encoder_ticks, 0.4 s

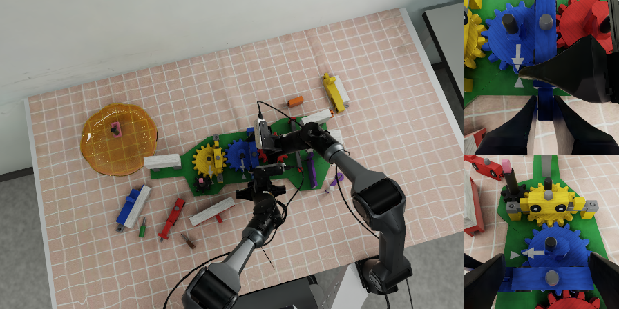R joints 14 126 -84 62 50 -108, 431 -42 66, 12 72 -68, 98 -17 -1, 92. L joints -52 119 -80 35 36 -69, 345 -37 47, 50 -8 -86, -17 -99 -1, 17. Camera 167 97 1180, 25 -7 -97, -27 -96 0
2213,3478,1089,2758,2613,823,92,1458,3397,1141,2449,2461,1262,17

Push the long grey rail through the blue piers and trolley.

2210,3480,1085,2758,2615,820,91,1460,3399,1139,2448,2461,1264,34
